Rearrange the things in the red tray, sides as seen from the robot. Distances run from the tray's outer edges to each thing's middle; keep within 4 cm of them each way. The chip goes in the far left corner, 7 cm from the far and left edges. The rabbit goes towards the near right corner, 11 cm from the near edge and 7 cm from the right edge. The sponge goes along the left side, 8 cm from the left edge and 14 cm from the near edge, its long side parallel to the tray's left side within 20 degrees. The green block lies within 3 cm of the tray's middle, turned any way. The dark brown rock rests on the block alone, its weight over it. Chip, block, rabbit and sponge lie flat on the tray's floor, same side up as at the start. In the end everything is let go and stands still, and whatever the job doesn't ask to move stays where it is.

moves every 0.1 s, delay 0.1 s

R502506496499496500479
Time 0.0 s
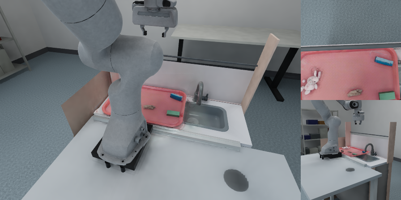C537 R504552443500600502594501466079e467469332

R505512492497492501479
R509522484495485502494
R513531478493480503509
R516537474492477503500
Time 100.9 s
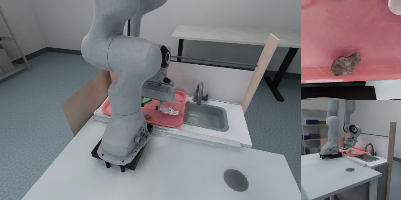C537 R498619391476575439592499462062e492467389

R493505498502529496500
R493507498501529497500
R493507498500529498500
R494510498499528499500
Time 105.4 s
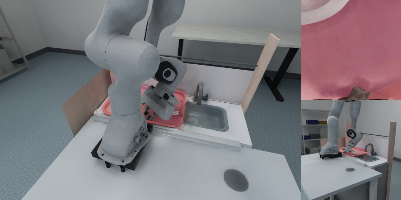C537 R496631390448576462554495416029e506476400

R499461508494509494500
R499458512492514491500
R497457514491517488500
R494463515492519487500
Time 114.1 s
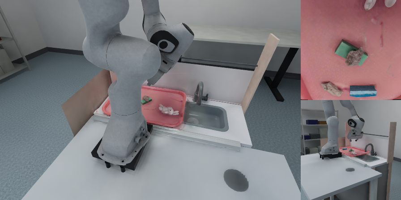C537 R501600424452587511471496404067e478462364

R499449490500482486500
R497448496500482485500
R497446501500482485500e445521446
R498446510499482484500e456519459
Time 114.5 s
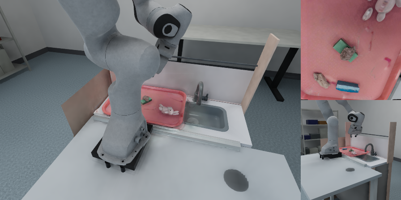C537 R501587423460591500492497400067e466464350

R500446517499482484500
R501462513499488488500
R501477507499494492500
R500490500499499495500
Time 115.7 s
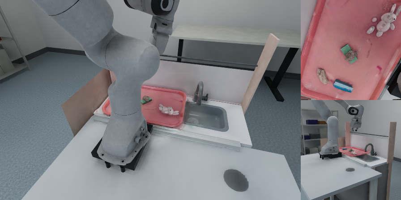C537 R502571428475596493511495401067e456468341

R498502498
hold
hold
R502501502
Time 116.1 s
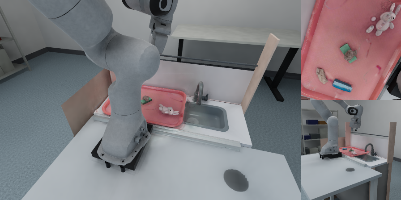C537 R501571427475597493511496401067e455469340

R502500502
R502500502
R502500502
R502500502
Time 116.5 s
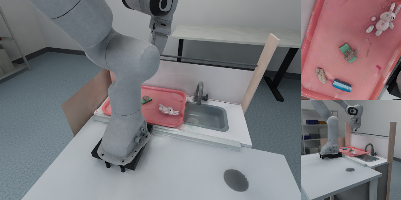C537 R501571427475597493511496401067e455469340

R501500502
R501500502
hold
hold
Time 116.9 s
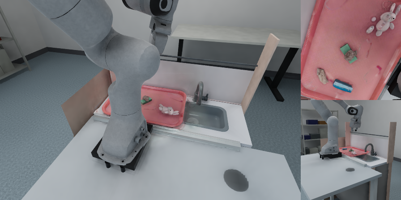C537 R501571427475597494510496401067e455469340

hold
hold
hold
hold
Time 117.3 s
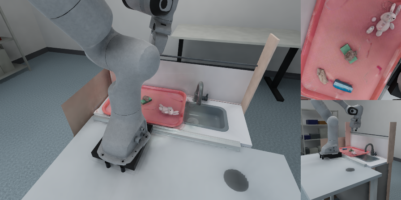C537 R501571427475597494510496401067e455469340

done
